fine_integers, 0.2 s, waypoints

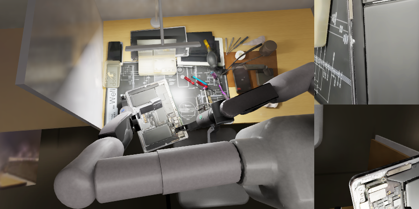R 143 225 37, -3 38 -92, -9 92 38, 70. L 317 498 20, 66 18 -73, -70 -18 -69, 0. Camera 12 361 899, 29 -2 -96, -8 -100 0
14326,22500,3663,1476,-30677,-6085,7040,31670,49813,2031,-19617,15113,-5969,0

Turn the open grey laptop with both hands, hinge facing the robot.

13989,22941,2356,1554,-30631,-6091,7040,31603,49843,1438,-19632,15134,-5954,0
